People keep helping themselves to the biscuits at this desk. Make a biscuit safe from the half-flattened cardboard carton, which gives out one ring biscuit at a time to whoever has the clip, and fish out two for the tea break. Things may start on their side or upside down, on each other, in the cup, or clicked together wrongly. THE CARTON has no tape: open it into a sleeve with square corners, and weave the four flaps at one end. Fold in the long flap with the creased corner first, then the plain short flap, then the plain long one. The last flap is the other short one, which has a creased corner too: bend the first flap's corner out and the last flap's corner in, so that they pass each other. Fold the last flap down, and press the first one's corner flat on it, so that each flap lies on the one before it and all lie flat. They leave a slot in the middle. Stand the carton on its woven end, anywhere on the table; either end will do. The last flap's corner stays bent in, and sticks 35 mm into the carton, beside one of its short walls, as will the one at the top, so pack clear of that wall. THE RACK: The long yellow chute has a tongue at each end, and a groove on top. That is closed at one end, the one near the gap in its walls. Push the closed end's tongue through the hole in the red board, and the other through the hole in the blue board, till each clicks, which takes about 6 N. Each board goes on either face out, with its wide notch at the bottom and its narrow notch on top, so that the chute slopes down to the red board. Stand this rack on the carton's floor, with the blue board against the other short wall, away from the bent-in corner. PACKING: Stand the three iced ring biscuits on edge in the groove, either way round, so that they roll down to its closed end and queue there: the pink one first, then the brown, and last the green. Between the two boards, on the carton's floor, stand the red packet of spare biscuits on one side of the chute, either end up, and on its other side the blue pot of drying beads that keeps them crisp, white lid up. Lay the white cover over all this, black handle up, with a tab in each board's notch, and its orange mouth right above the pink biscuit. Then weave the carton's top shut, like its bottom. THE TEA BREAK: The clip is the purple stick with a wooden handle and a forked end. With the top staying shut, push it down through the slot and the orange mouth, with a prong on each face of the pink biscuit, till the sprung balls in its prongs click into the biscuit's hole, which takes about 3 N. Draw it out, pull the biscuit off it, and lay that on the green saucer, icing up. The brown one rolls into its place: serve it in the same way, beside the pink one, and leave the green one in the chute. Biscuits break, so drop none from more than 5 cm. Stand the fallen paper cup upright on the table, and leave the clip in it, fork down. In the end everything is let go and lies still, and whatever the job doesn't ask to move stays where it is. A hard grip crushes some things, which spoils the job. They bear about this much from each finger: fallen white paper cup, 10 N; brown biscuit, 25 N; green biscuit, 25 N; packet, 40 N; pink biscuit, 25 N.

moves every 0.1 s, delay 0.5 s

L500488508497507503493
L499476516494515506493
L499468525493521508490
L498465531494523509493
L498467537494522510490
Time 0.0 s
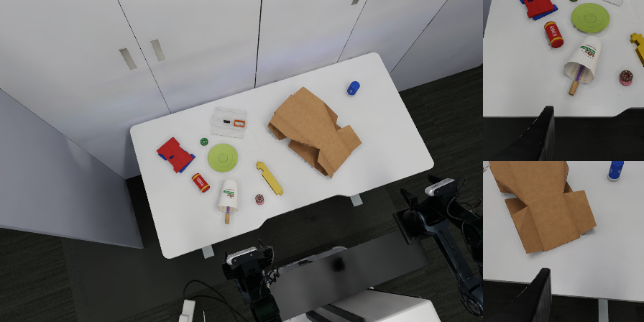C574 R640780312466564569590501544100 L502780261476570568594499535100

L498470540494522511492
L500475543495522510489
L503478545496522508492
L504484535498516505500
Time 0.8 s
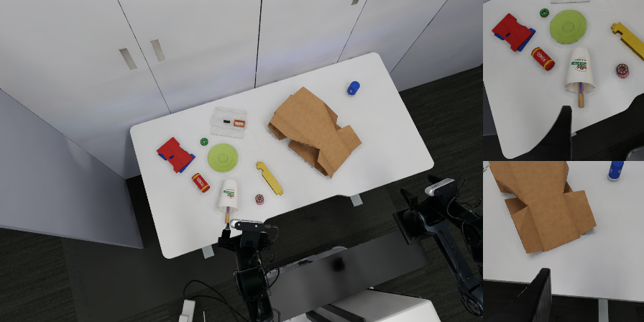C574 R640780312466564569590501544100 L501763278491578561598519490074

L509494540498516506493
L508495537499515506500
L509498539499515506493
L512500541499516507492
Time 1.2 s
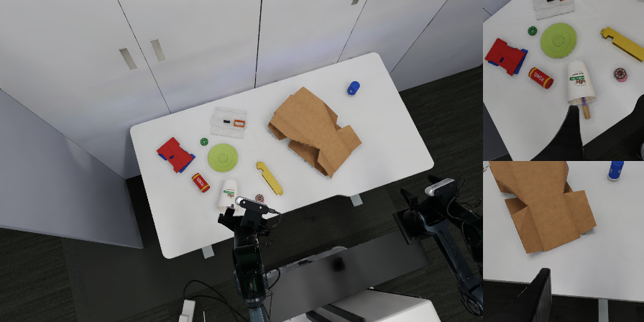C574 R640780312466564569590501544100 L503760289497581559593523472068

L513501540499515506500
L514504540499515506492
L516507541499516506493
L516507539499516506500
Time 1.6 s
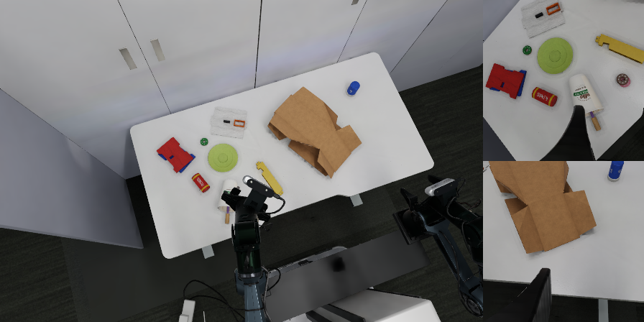C574 R640780312466564569590501544100 L505759300502583556586527456058

L518509539499516506493
L521512539499516506493
L522513539499516505500
L523516537500516505488
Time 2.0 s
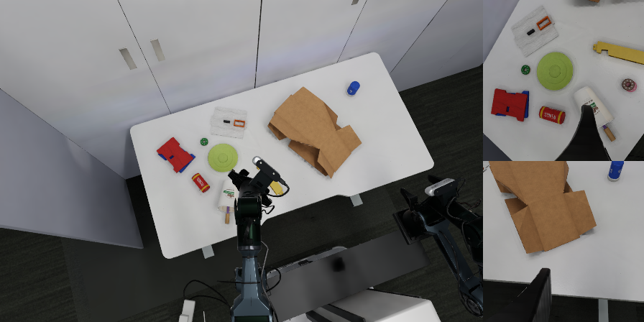C574 R640780312466564569590501544100 L509761313506586551575530441048

L524517536500516505488
L526519535500516505494
L520513526500511503500
L520515523500511503500
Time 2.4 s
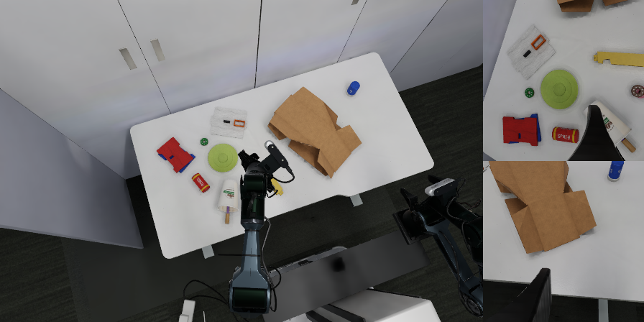C574 R640780312466564569590501544100 L515765325510588547561532427042

L523517525501512504500
L527521528501514504500
L521517522501511503500
L521518521500511503500
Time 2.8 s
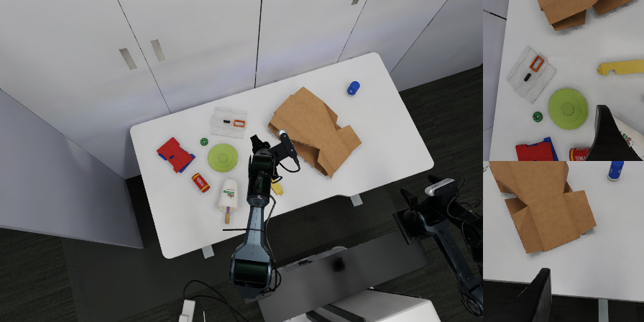C574 R640780312466564569590501544100 L522772335512590543546533417031

L524521521500512503500
L529525523500514504500
L523520518501511503500
L523520516501511503500
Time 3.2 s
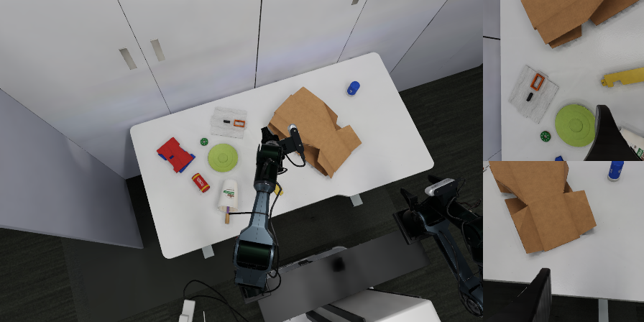C574 R640780312466564569590501544100 L529778343514591540533533412031

L525523517501511503500
L529527519501513503500
L523522514501510503500
L523523512501511503500
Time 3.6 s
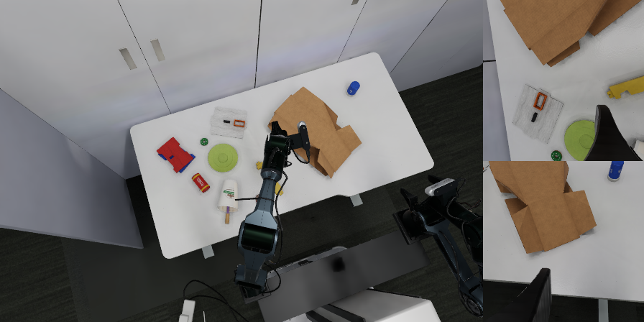C574 R640780312466564569590501544100 L535785348515592536522533408031

L525525512501511503500
L529529514501513503500
L523523511501510502500
L523524509500510502500
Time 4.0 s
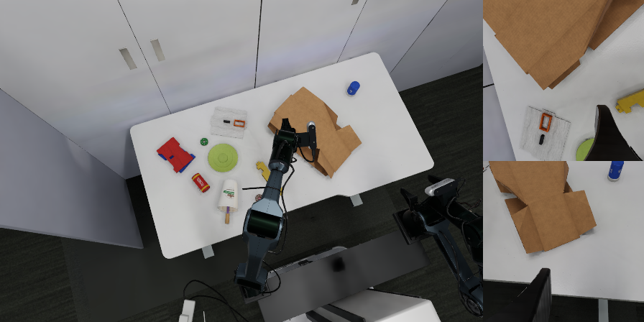C574 R640780312466564569590501544100 L543793353517593533509532406031

L525526508501511502500
L528530508501512503500
L524525505501510502500
L520522504501509502500
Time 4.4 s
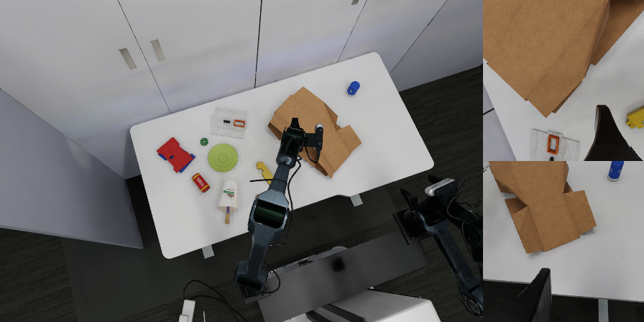C574 R640780312466564569590501544100 L551803356518594530494531405031

L517518504501508501500
L516516504501507501500
L515514503501506501500
L513512502501505501500
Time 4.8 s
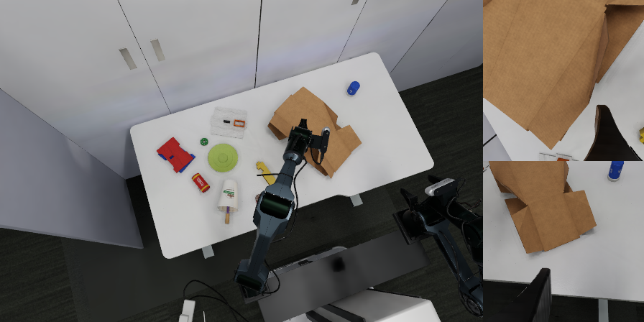C574 R640780312466564569590501544100 L558813358518595527482530406031

L511509502501504500500
L510508502501504500500
L509507502501503500500
L509507502501503500500
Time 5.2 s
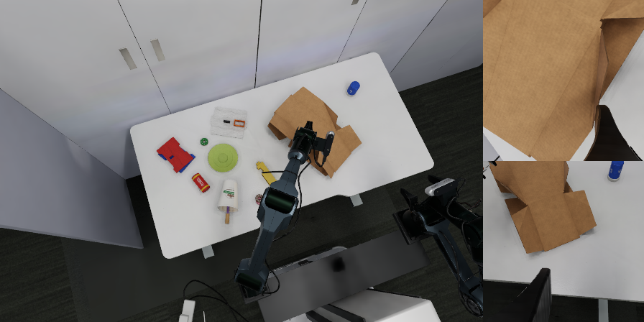C574 R640780312466564569590501544100 L562818359518595525476529408031

L510507502501503500500
L508505502
L506503501
L505501501
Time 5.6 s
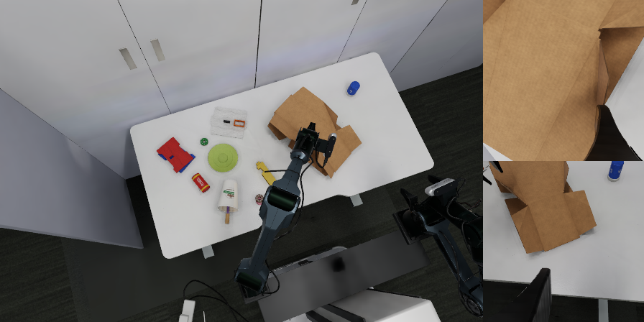C574 R640780312466564569590501544100 L564821359518595524471529409031

L504500502
L504500501
L504500501
L503501501
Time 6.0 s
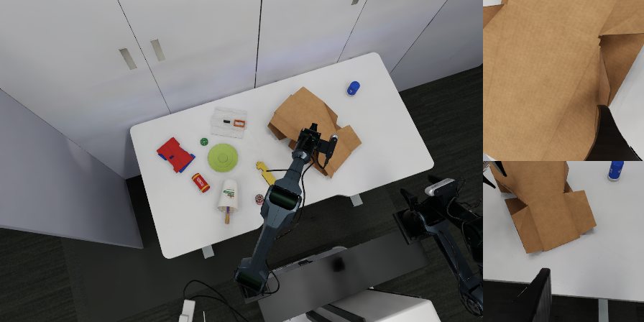C574 R640780312466564569590501544100 L566823359518595524470528409031

L502501501
hold
hold
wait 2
L502514504
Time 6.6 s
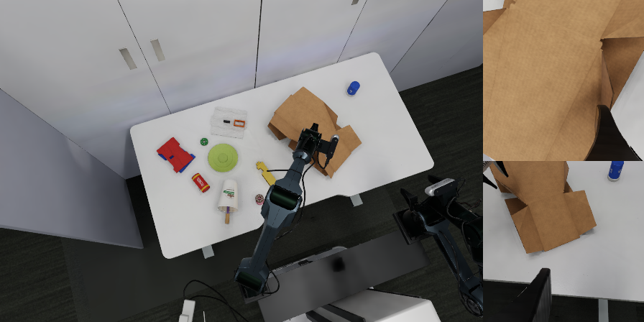C574 R640780312466564569590501544100 L567823359519595524469529410031

L505527508
L504528507
L504526505
L504521506
L503512505501500499469
L502505503500500500469
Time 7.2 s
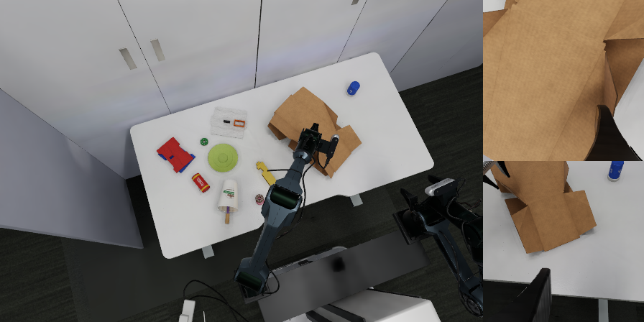C574 R640780312466564569590501544100 L567825360519595525469530410031

L501501501500500500484
hold
hold
hold
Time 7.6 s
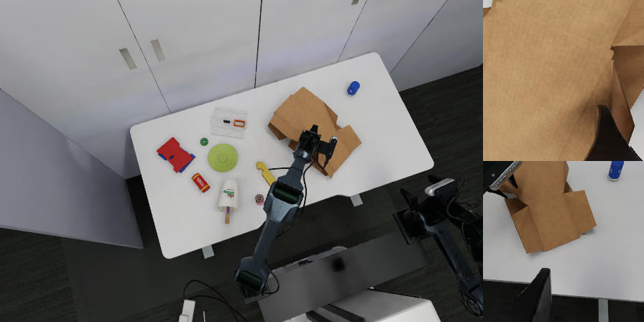C574 R640780312466564569590501544100 L568835362519595525469529410016

L499496501499494500498
L497493503499487500498
L496493507499480500498
L495495510499476500498
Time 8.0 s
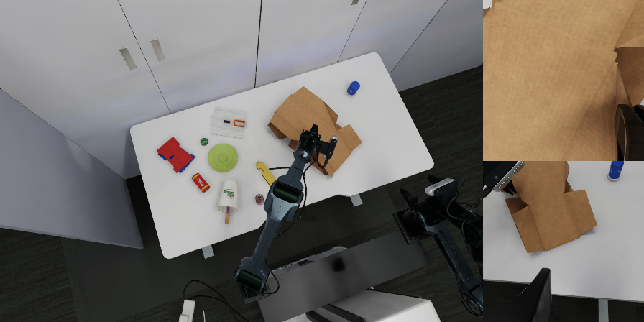C574 R640780312466564569590501544100 L569835363519595525468530410003

L495497511499475499498
L495499510499477499498
L495500508499481500498
L495501507499484500498
L495500507499485500498
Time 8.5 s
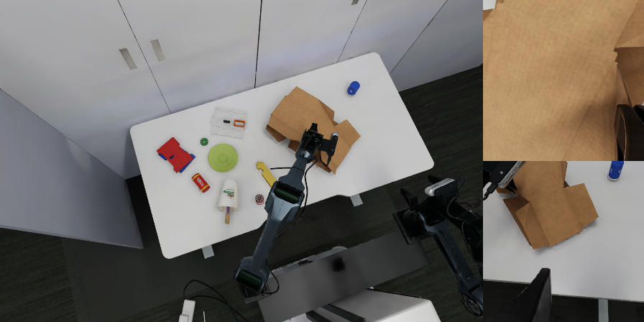C574 R640780312466564569590501544100 L569834364516595527481530406003

L495500508499485500498
L495500507499486501498
L496500504499491501516
L497500501499495501516
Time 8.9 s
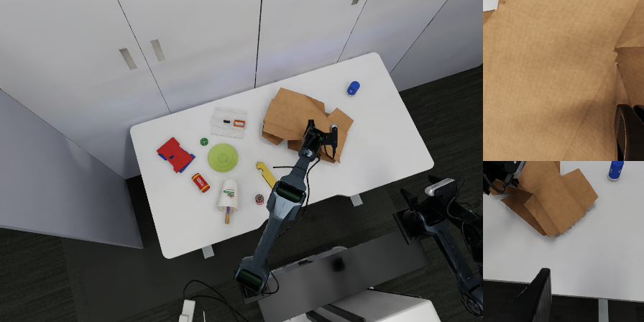C574 R640780312466564569590501544100 L568833368509595530506530405003

L497500499500498501511
L497499500
L498500500
L498499500
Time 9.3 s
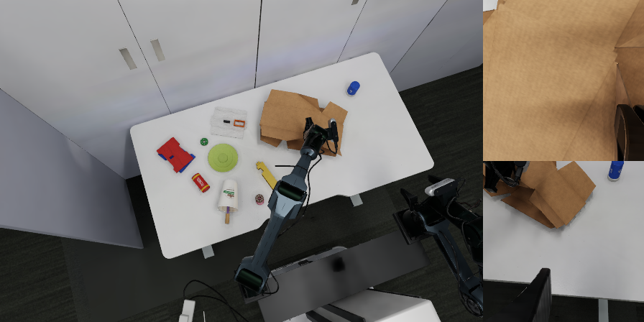C574 R640780312466564569590501544100 L568833371505595531518530406004

L499498500
hold
hold
hold
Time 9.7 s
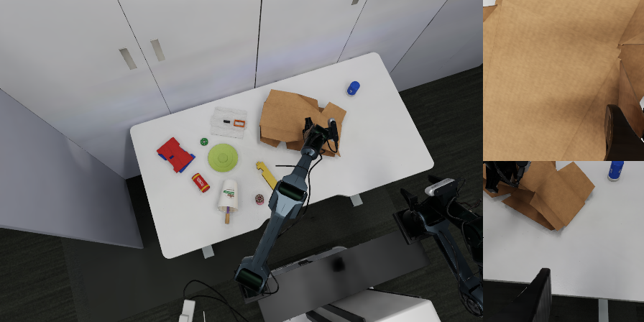C574 R640780312466564569590501544100 L567834371504595531519530406017

hold
hold
hold
R494480507494502503491 L498485495
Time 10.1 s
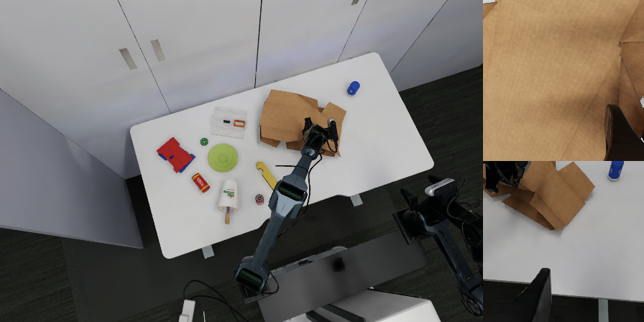C574 R640780312466564569590501544100 L567834370503595531520530407017

R488459514488505506491 L496470490
R484452521487506508486 L486472489501499499500
R482456525488506507490 L476481490501498499500
R481464526489506507495 L468493492501497500500
R486475519493504505500 L475499497
R484479521493504504490 L475498505503494499500
